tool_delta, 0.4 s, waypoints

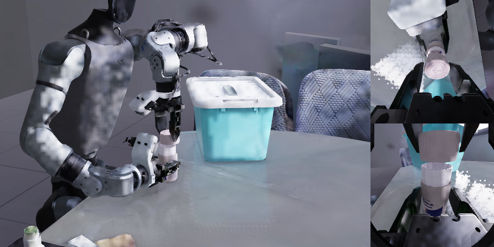R -40 410 1006, 56 5 82, 82 1 -57, 45. L -41 338 1005, 2 100 -1, -61 2 79, 45. Camera 451, 0 30 96, 100 0 0

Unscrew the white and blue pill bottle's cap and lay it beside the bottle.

R500500500500500500455 L458457483498502487455
